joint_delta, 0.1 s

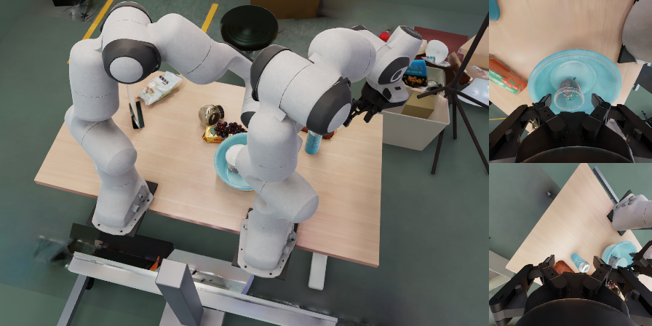R joints -32 -8 2 -137 3 111 61, 349 -434 219, -24 20 -95, -63 71 31, 85. L joints -32 14 -36 -131 21 121 -31, 203 -141 110, 4 37 -93, -99 11 0, 85. Camera -536 -319 1303, 50 14 -85, 28 -96 0

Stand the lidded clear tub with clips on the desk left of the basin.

R500500500500500500500501 L490519505515520482488500
